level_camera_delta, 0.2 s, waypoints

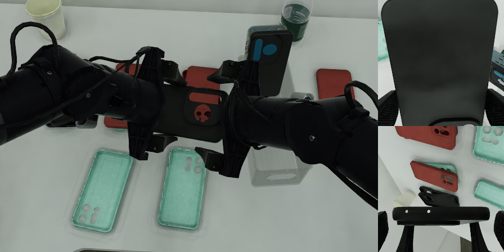R 33 489 303, -47 72 51, -18 49 -85, 99. L -26 509 325, 46 81 37, 17 -49 86, 78. Camera 691, 0 86 50, 100 0 0

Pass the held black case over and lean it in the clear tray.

R500500500500500500498 L500500500500500500490
